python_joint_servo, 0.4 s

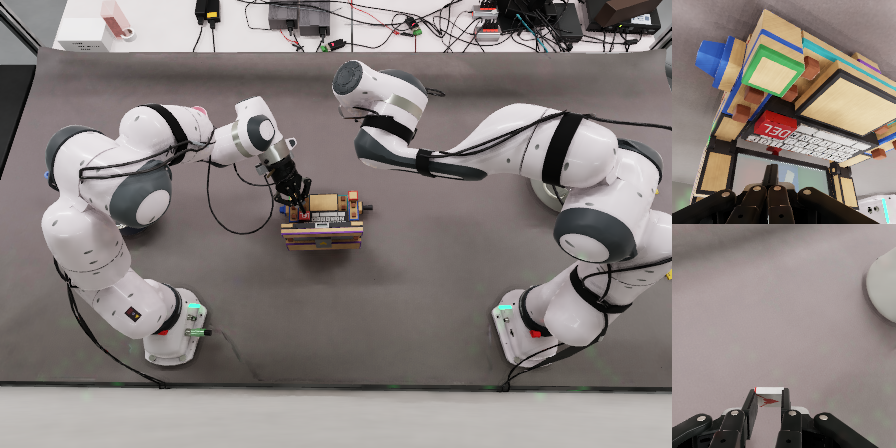R joints 48 15 7 -96 -26 94 90, 424 -134 308, 19 -43 -88, -52 -81 28, 24. L joints -37 19 4 -125 -46 113 -35, 294 142 110, -61 -38 -69, 53 -84 -1, 0. Camera -154 26 1214, 34 1 -94, 1 -100 -1
right.servo_j([0.830, 0.257, 0.115, -1.671, -0.454, 1.647, 1.568])
right.gripper.move(0.024)
left.servo_j([-0.654, 0.338, 0.068, -2.180, -0.800, 1.966, -0.618])
left.gripper.move(0.000)

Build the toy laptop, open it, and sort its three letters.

right.servo_j([0.914, 0.239, 0.169, -1.711, -0.546, 1.696, 1.623])
right.gripper.move(0.000)
